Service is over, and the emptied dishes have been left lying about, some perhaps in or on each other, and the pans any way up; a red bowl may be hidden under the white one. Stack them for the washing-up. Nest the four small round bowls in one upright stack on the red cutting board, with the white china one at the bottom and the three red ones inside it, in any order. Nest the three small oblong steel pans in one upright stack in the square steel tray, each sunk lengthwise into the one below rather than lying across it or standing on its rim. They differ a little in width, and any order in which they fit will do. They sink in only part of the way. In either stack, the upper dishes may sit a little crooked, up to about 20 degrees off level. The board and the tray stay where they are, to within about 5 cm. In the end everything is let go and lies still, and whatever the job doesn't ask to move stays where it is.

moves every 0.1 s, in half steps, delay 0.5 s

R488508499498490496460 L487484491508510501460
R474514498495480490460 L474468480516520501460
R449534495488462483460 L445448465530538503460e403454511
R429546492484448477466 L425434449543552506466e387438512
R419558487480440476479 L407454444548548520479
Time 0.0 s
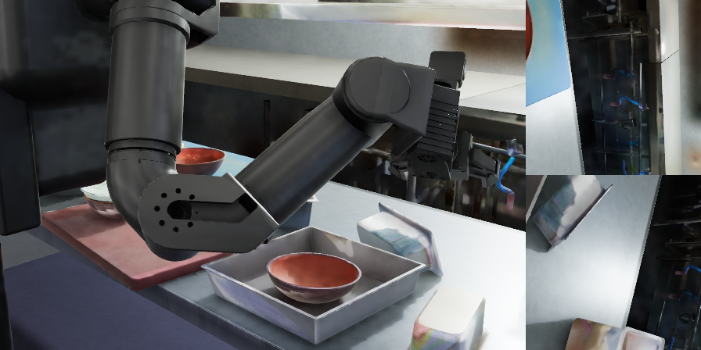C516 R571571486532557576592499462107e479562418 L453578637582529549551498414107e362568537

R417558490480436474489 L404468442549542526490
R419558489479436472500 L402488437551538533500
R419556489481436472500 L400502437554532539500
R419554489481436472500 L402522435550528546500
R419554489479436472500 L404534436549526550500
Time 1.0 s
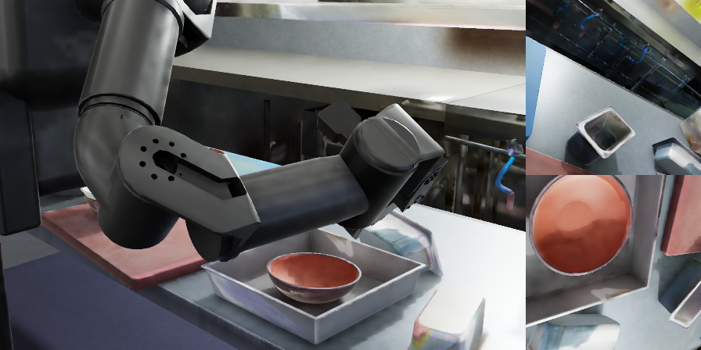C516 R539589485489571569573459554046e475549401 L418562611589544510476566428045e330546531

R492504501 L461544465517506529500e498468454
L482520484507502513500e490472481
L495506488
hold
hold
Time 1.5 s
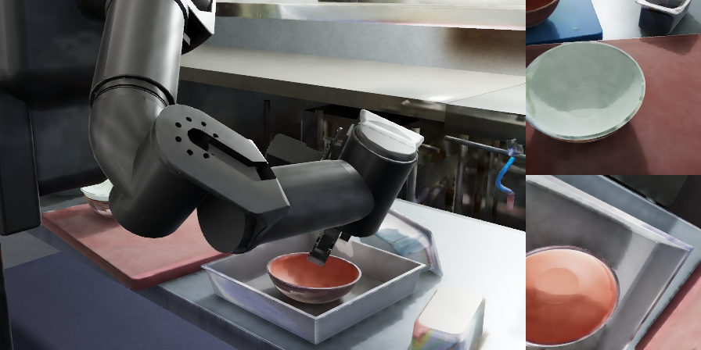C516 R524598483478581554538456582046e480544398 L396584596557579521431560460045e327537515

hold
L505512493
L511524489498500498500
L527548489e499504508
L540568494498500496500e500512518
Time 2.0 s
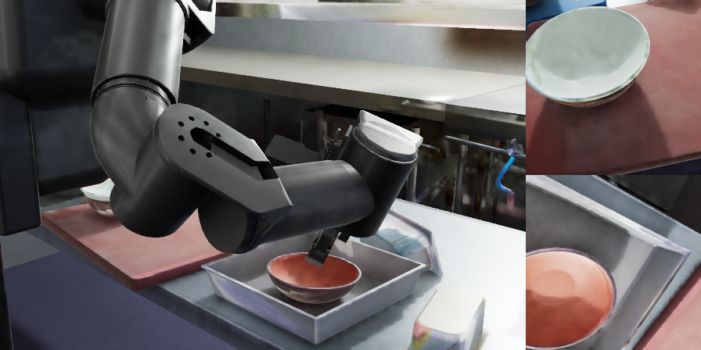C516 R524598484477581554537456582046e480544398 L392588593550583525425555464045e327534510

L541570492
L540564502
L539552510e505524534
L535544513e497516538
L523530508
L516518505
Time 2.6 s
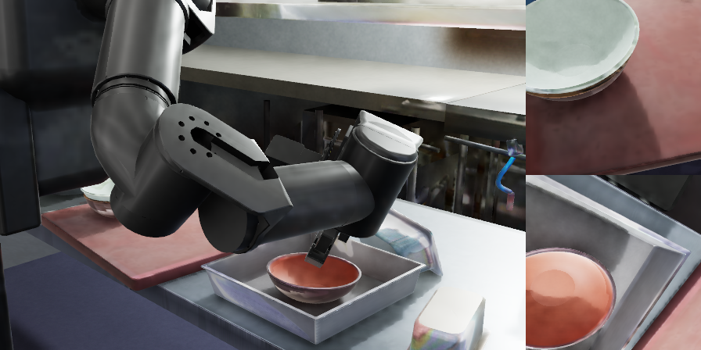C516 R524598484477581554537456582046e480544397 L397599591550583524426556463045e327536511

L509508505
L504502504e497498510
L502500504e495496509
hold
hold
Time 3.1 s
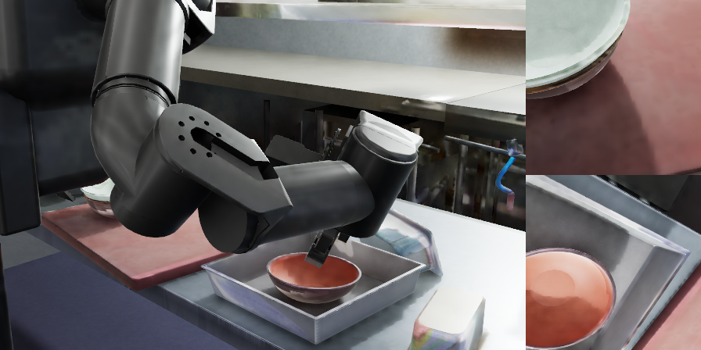C516 R524598484477581554537456582046e480544397 L405610592551583523426556463045e329541517

hold
hold
L500500500500500500460
L500500500500500500460
L500500500500500500467
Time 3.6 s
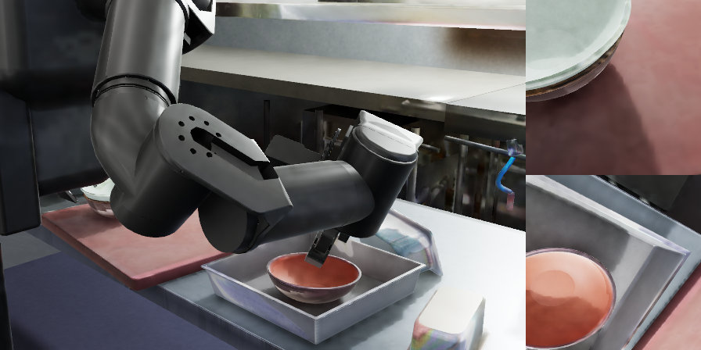C516 R524598484477581554537456582046e480544397 L405611593551583523426556463045e328541518

L500500500500500500487
hold
hold
L500494500
L500488500
L500472500e485480507
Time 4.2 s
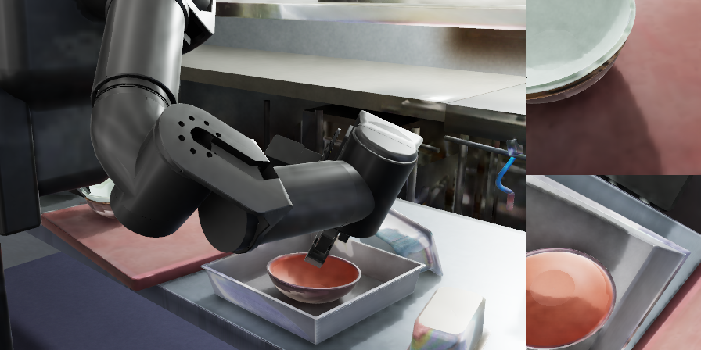C516 R524598484477581554537456582046e480544397 L406611593551583523426556463004e328541518

L500460502e481476508
L500466502
L500476504
L502486504
L500494504
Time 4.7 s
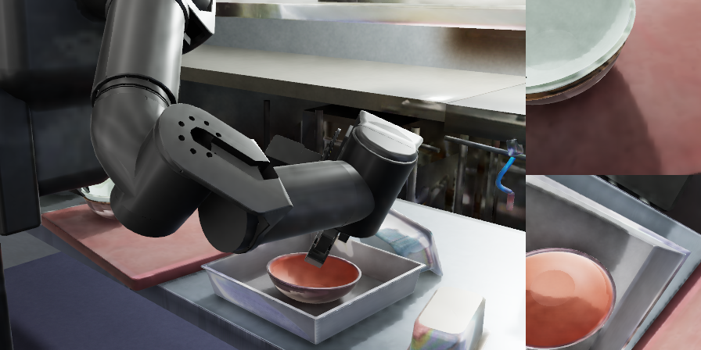C516 R524598484477581554537456582046e480544397 L406610593551583523426556462004e328540518

L500496502
L502496502
L502496504
L502496504
L502498504
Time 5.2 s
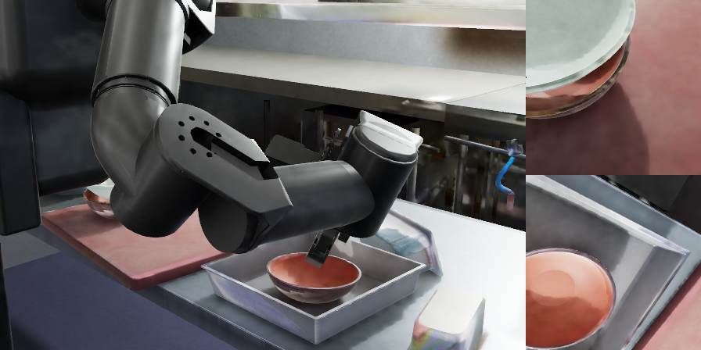C516 R524598484477581554537456582046e480544397 L405604593551583523426556463004e326537519

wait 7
L500484500
L500468498
L521462488500516500496
L544462478500530502496
L581482466500550502496
L606500456502564500496
L620516451502574500496
L624522451502576502496
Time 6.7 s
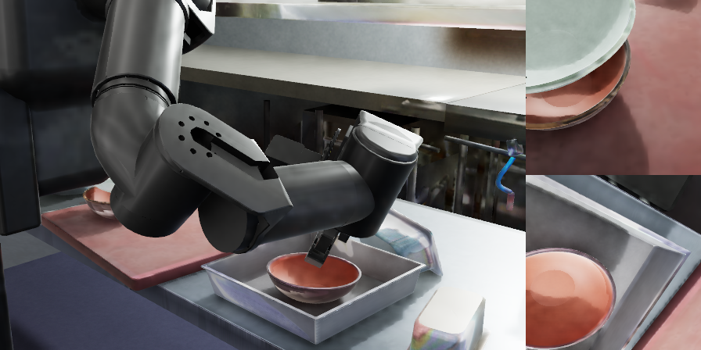C516 R524598484477581554537456582046e480544397 L407600593552582522426557464004e325537521

L613528460502568502496
L601530467504560500496e595522644
L561530486504534500496e565518576
L524524504504512500496
L504516504
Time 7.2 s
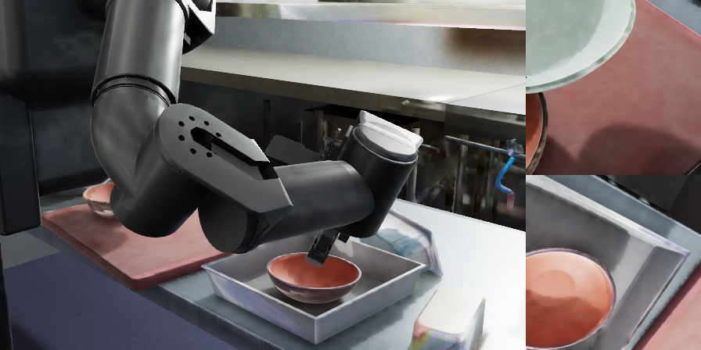C516 R524598484477581554537456582046e480544397 L430599581556583493417556504004e327539548

L502506498
hold
hold
hold
hold
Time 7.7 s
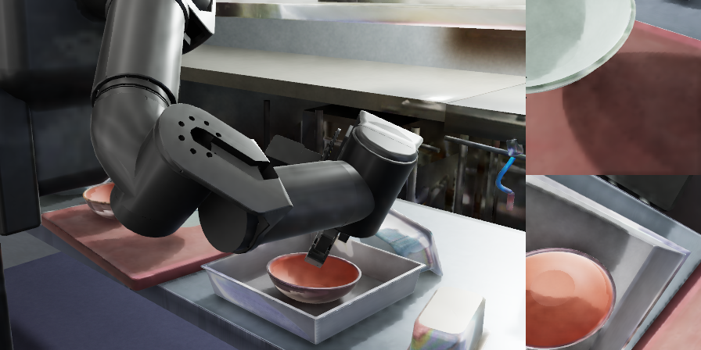C516 R524598484477581554537456582046e480544398 L446607576550584477423555532004e341544573

R492510505496502496500 L500508500
R485522507491504495500 L500516500498500504496
R474542522491506493500 L500528500499500506496
R471560533491506493500 L502534500499500506496
R469562539496504496500 L502524500
R478558540498502496500 L502512500
R485552534 L500504502
R489544531 L498504500
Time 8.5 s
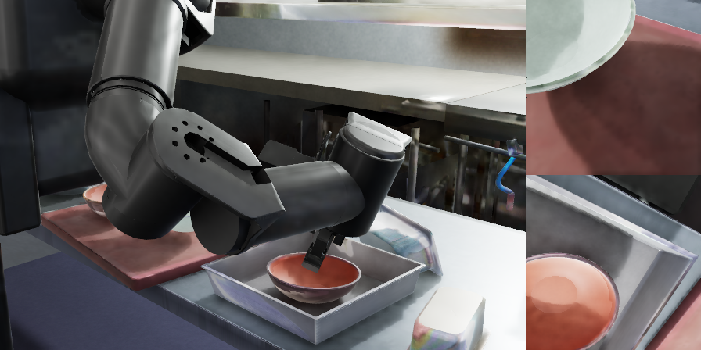C516 R522602484481585550538459583046e478546398 L446610576548584476422554532004e343545573

R496530520 L498504500
R497518514 L498504500
R501508506 L498504500
R500502504 L496502500
L496502500
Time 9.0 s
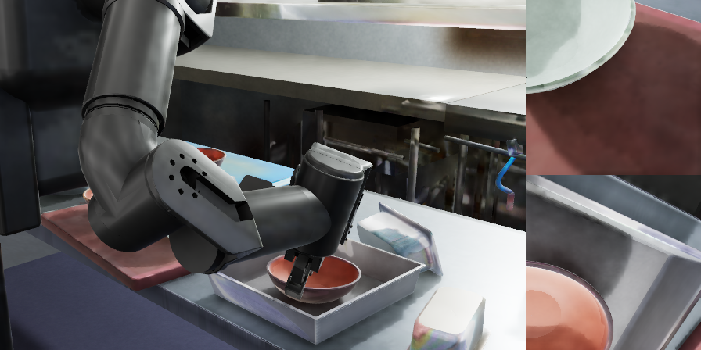C516 R517617492486587547538461584045e474552404 L446613576547585476421553532004e345547573

hold
hold
hold
hold
hold
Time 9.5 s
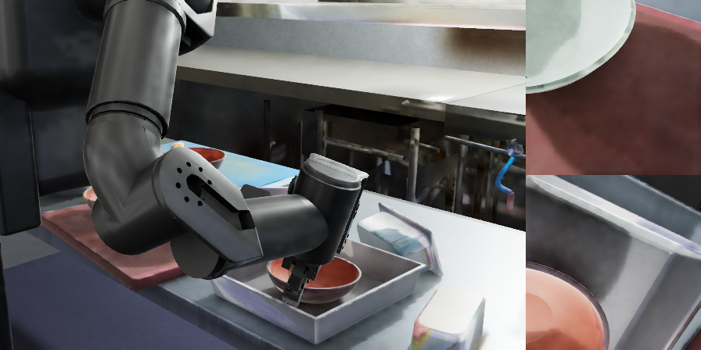C516 R516621495486587547538461584045e474554406 L446613576547585476421553532004e345547573

hold
R500500500500500500460 L500502500500500502540
R500500500500500500460 L500500500500500502540
R500500500500500500468 L496482504500500498532
R500500500500500500487 L489468509500500498512
L478446522498494498500
L473428531494488497500
R500490500 L482418550487474491500
R500478500 L495418559481462486500
R502454500 L497430558474448482500
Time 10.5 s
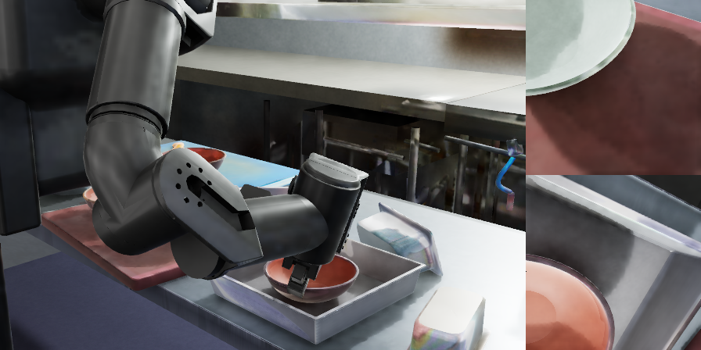C516 R516621495486587547539461584005e474554406 L445612576546585476421552532042e343545574

R502436500 L497440553470438483500
R502430502 L481464532469432487500
R500430504 L465480517469432491500
R484438520502494500496 L447498495467432495500
R469448535504488498496 L438506484468430497500
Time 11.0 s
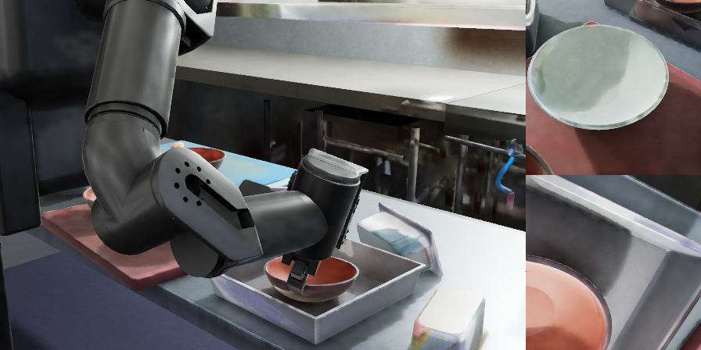C516 R516618495485587547539462584005e474553405 L443592588560577478422562506043e335537571

R444464565506478497496 L422520465470430501500
R425476585504472498496 L409530454474432502500
R411482601506466499496 L398540439476434506500
R406484609508464499496 L389550428477434510500e504396345
R404486611506464497496 L414540438483450508500e493398406
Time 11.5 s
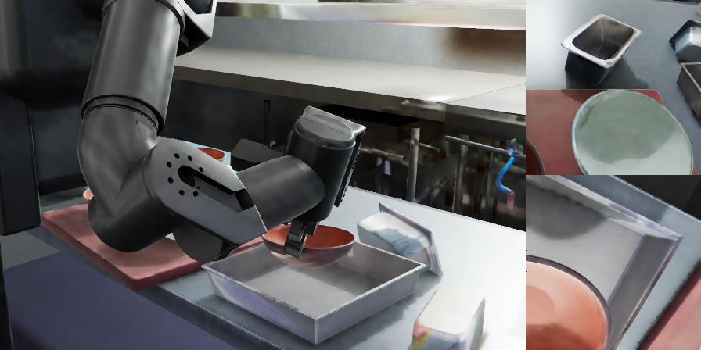C516 R514602497484587546537462585005e474552404 L436584595574567502444563446043e328541543

R402486613506464499496 L437532446485470507500
R402486613508464499496 L471516472492486505500
R406488609508466497496 L491506491496496502500e478472518
R416496596506468499496e533522601 Le465472539
R425506585504472500496e539510593 L501502494
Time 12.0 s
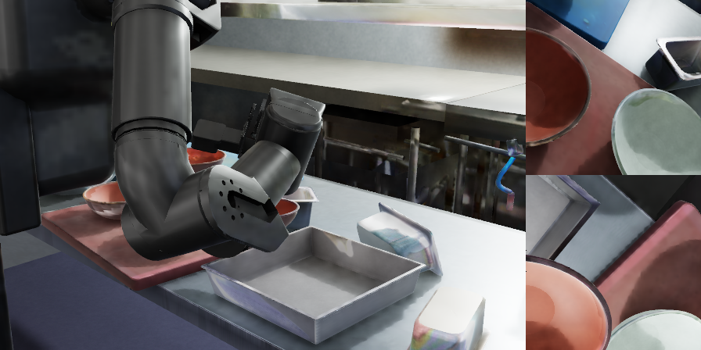C516 R493598518474587543513459590005e481560416 L412592584562572530486548414043e328530503

R462518550502484498496 L501502494
R486524519 L502500496e482482526
R500518502 Le479480530
R500506498e510496497 L502502496
hold
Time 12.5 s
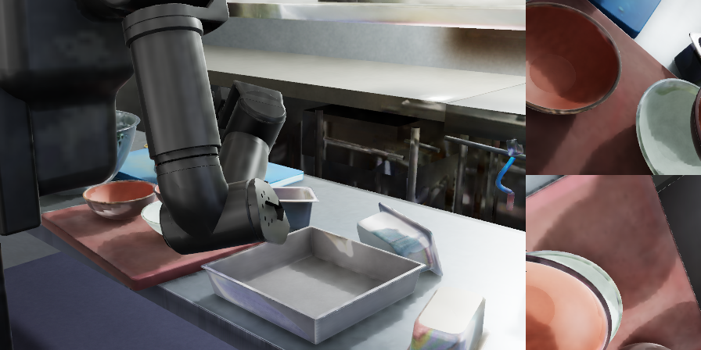C516 R470598544462585536486456589005e487569441 L406595580557576533493544410044e324519501

hold
R500496502
R500496502
hold
hold
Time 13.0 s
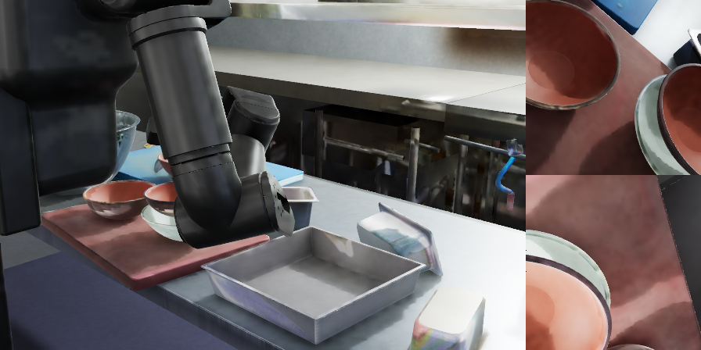C516 R466601548462585535482456588005e490570446 L406596579557576532492543410044e322517503

hold
hold
R498510502498502500496 L509508493
R496520502494502503496 L519518488
R494532503492502503496 L539536492
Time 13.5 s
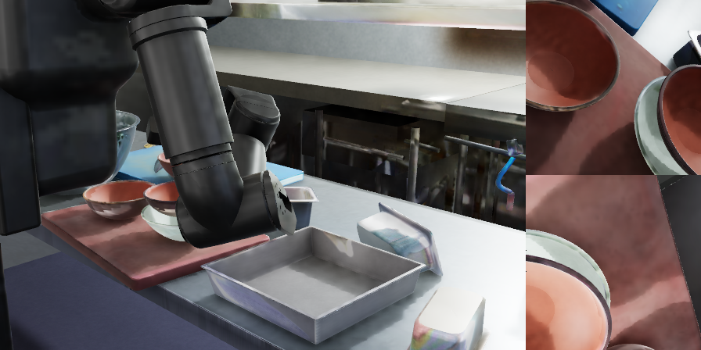C516 R466601548461585535481455588005e490569447 L407596579557576532493543410044e322518505

R496536502492502503496 L552552499e504564544
R498528502e512496503 L559554507e511572549
R500518502e516496501 L555552511
R502510498 L546544520
R500506498 L540538522
L528524518
L519514512
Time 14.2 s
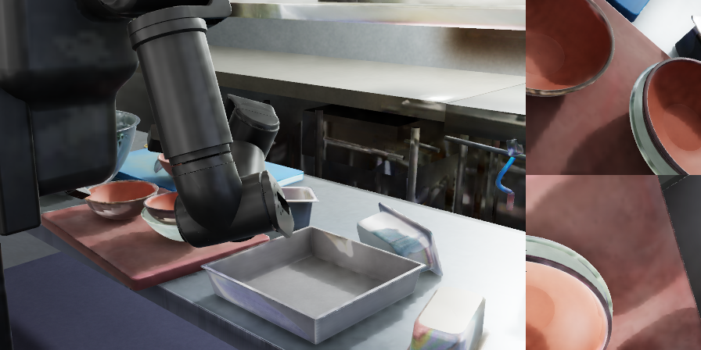C516 R466607549460586532484459590005e490570448 L414605577556577532493543410044e323526509

L509506507
L505502506
L502500504
hold
hold
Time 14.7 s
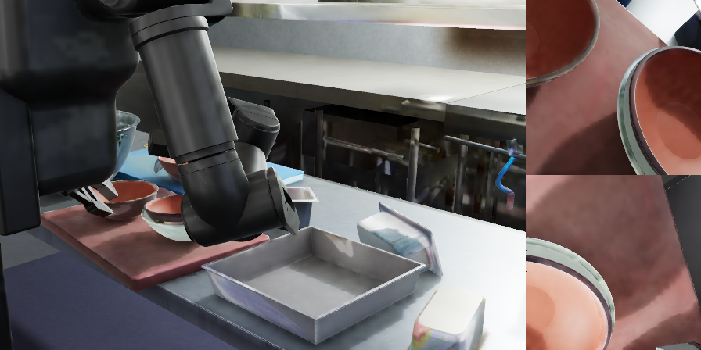C516 R466608549460586532484459590005e492569448 L422614580557576532493543410044e327538516

hold
hold
hold
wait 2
R500498500500500500540 L500500500502500500460
R500498500500500500540 L500500500502500500460
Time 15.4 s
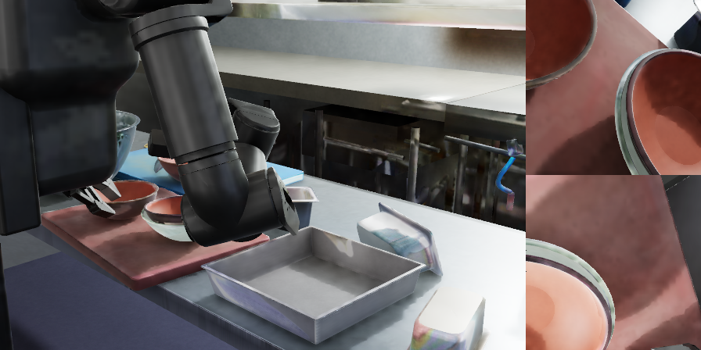C516 R466609549460586532484460590005e492569448 L423615581557576532493543410044e328540517

R505484493500500500533 L500500500500498500469
R513470489500500500514 L500500500500498500489
R535456491500502498500
R550446497498504496500
R569460530493508493500 L500480502
R580478557489510493500e559480569 L500464500
R592498586485512491500e569468596 L511436485500512500496
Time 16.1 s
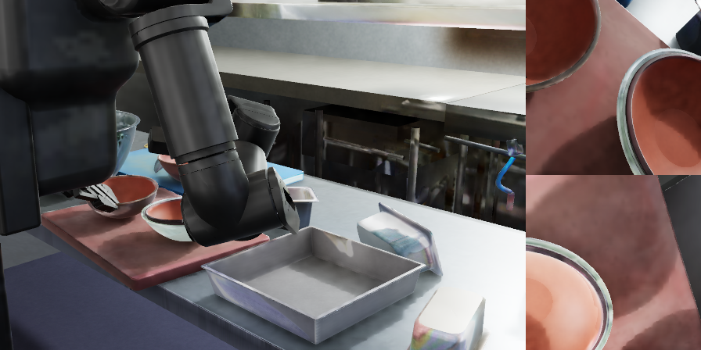C516 R466606549460586532484459590043e493569448 L423615581556576532493543410005e328540516

R604512601481514488500 L522414472498522500496
R600514609481514488500 L544416454500538500496
R598514610483514488500e548434626 L558430436500552502496
R600514607483514488500e546416628 L575454419500564500496
R604512605481514488500 L587470414502572498496
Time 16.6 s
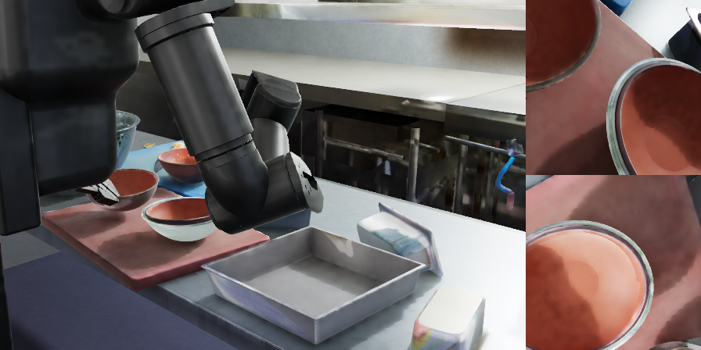C516 R481598555464589528488466593046e500566457 L424610581557576532492544410005e327539517

R578506581485510491500 L579496420502568498496
R553500557489508493500 L574510433502560498496
R526500526494504497500 L543522466502534500496e539542549
R509496507e513476511 L520524496502510498496e519520510
Re516490497 L502518502
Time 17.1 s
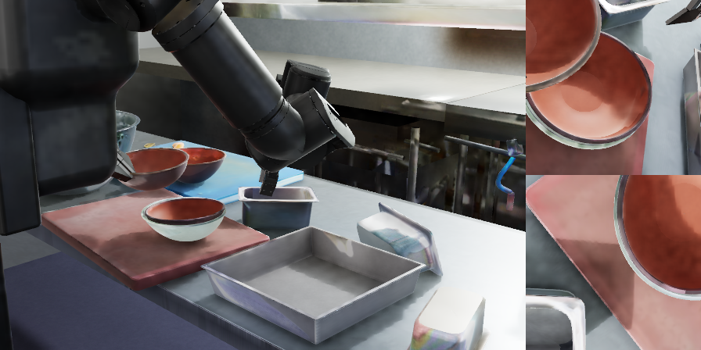C516 R506604582476596515498484599046e511552487 L438593564564576503454542422005e323536532

R512504495 L502506500
R504502498
R504502498
hold
hold
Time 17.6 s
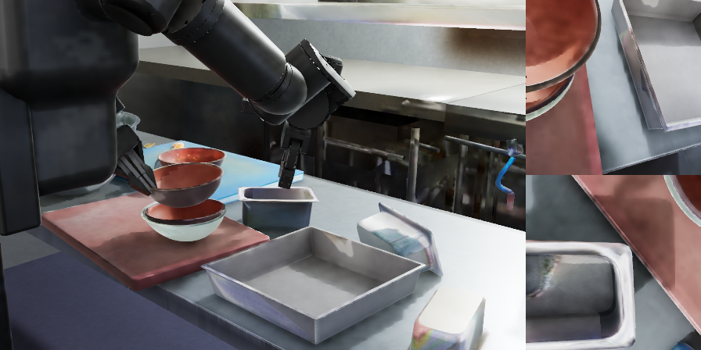C516 R514604592479597511502490599046e511539504 L449597553562576482431543442005e330545548

hold
hold
hold
R493510495502502500500 L500508502498500504496
R485520491 L500514502497498506496
R479536490500502500500 L500524504497498508496
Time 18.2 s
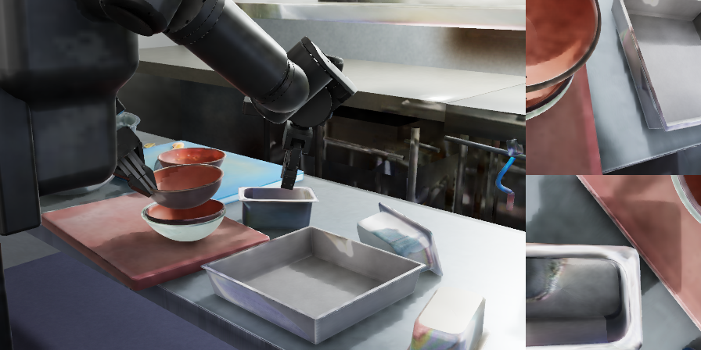C516 R515604592480597510502490600046e512538503 L450597553562576482431543442005e331545548

R481544494 L500532502495500511496
R482546498 L500532504495500511496
R484546499e491496511 L502526504497500506496
R488532499e497492510 L502518502
R498518500 L500510498
R498506502
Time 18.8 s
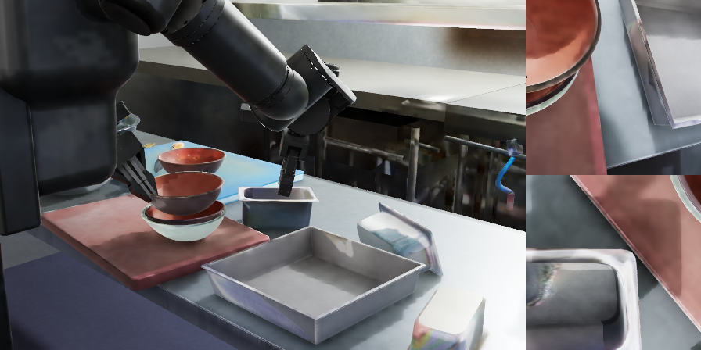C516 R513609590480597512504489599046e511541502 L449601553559579480430538440005e332547549

hold
hold
hold
R498500500500500500460 L500500500500500500540
R498500500500500500460 L500500500500500500540
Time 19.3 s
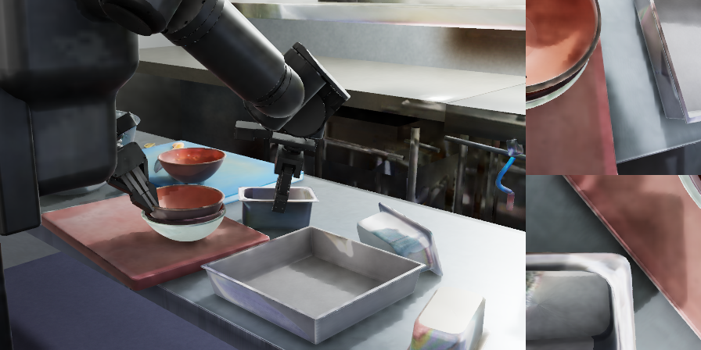C516 R510617590480597511504489599046e509541503 L450606554555580479428533439005e335550549

R498500500500500500467 L490488503500500502531
R498502500500500500486 L482476506500500502512
R500502500500500500489 L468462521500498500500
R500500500500500500488 L459452534500496500500
R500486500500500500488e516490497 L462458564502488502500
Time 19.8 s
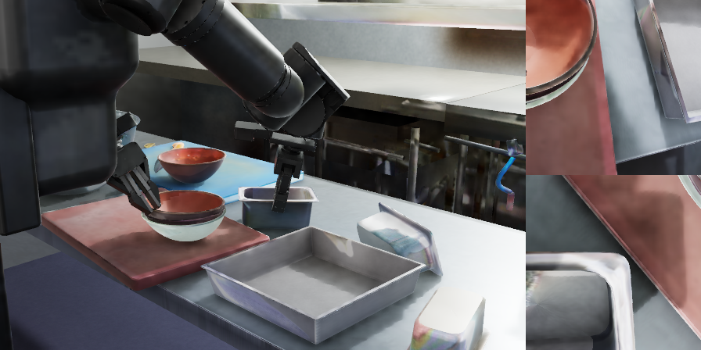C516 R510617590480597511504489599024e509541504 L450606554556580479428534439023e334549549

R500472500e523488492 L467468583504484502500
R509446483503498494490 L478482610506476499500
R507426467509500491490 L485494626506470499500
R508430437515500489490 L492498637506468497500
R508436415519500486490 L497494641506468497500
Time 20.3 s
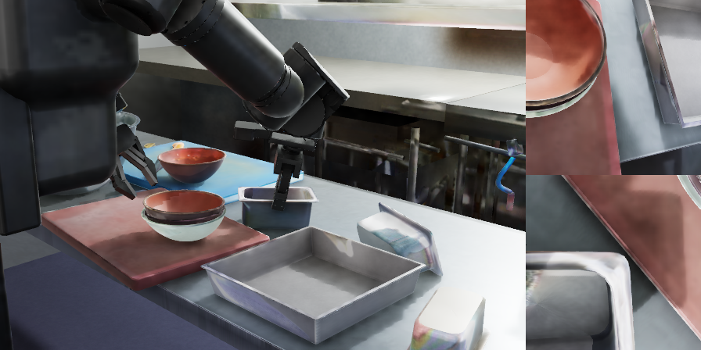C516 R510617590480597511504490599013e510541502 L444597559557580480430534437044e330544550

R512454390519508486490 L497492643508466497500
R513464378517516490490 L497490641508468495500
R512480370514528497490 L497490641506468495500
R514488370512536503490 L497490643506468497500
R514496372505546510490 L499490639508468495500
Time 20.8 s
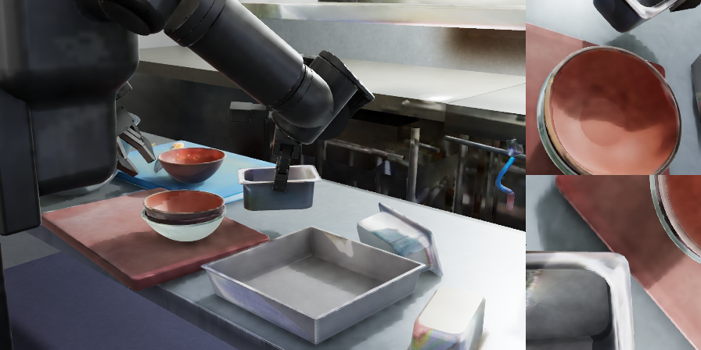C516 R511603581487598518504483598013e521543486 L440594588560580496447537424044e330544551

R517498378501552512490 L500490635508470495500
R514496394497556514490 L501492600504478498500
R513496400491560517490 L502490570502486498500
R512496417492560519490 L501494534502492498500
R513500426492558519490 L499496512
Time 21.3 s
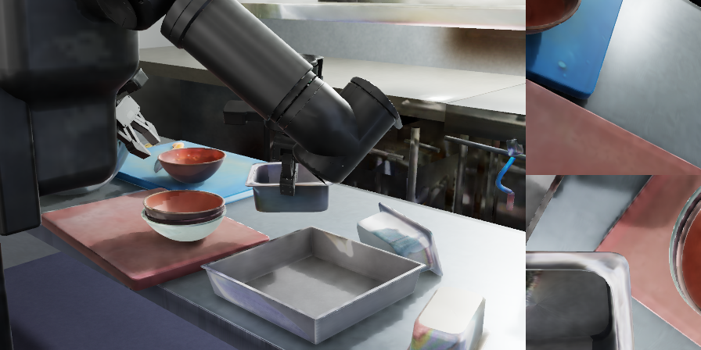C516 R515596550498595531526470592013e526547450 L438593624560578518472542414044e339550559

R511516447493544515490
R509528461495532511490
R504548478497518506490e459532486
R503562492498508502490e451536488
R497554494
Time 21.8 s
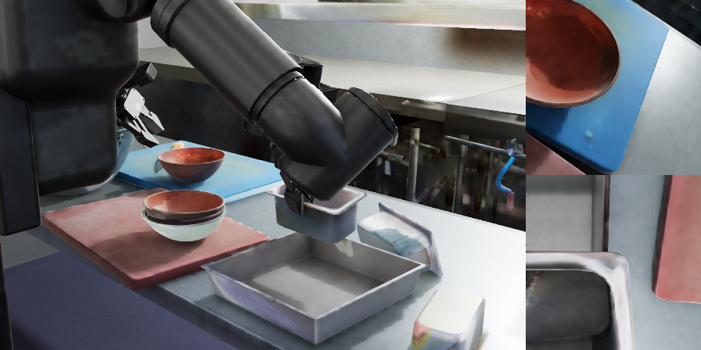C516 R519596524499596526574483565013e521547432 L438592642558576529486545412044e345552566

R502534496
R504514500
R504504500
R502498502
R504498502
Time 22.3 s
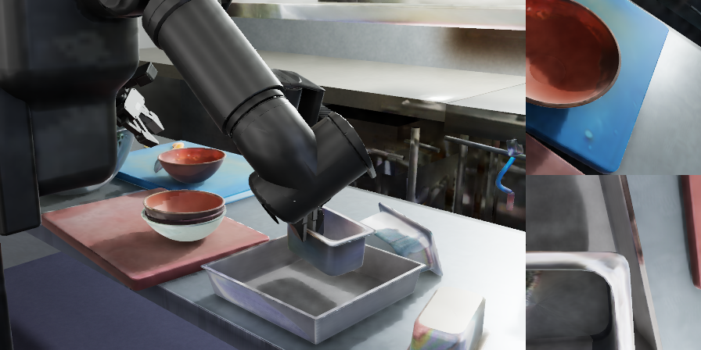C516 R520606517498597523586490549013e514552428 L438592642558576529486545412044e345553566

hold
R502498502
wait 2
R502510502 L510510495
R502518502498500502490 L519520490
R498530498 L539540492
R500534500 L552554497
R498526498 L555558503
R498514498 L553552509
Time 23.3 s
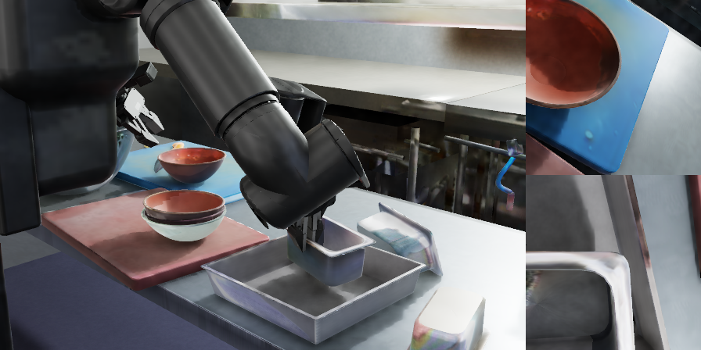C516 R520610517498597523587490549013e511554427 L438592642558576530486545412044e346553566

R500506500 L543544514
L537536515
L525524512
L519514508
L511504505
